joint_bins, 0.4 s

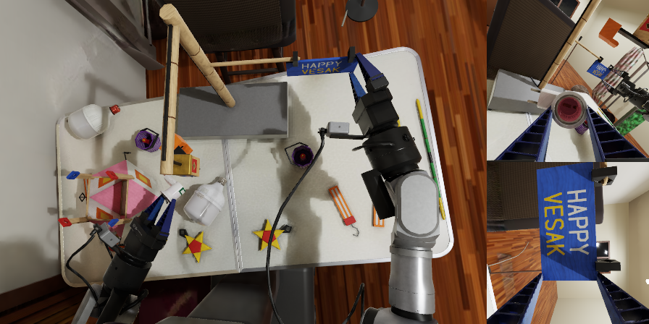R joints -11 -34 -4 -83 62 -22 -83, 559 -322 271, 93 37 -9, 11 -2 99, 74. L joints 41 21 -19 -125 -30 -21 21, 276 109 250, 90 -44 0, -36 -73 58, 46. Camera 284 -201 903, 11 19 -98, 0 -98 -19

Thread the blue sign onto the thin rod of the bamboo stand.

128 128 129 127 129 130 129 82 128 128 128 128 128 128 128 3
